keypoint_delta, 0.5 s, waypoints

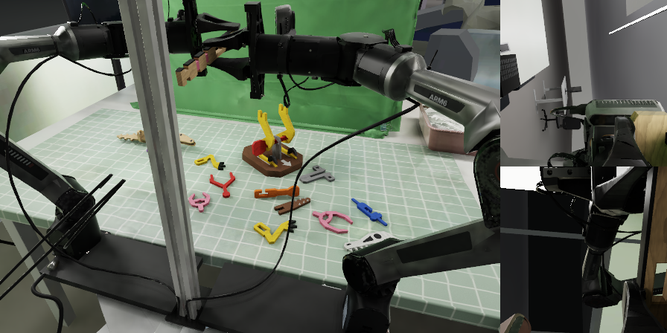R -58 120 539, -95 3 32, 6 99 9, 25. L -30 111 624, 100 -6 -8, -6 -99 -9, 24. Camera 531, 0 54 84, 100 0 0

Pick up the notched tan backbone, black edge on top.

R506501497499485499500509502 L500502500502524502499476498
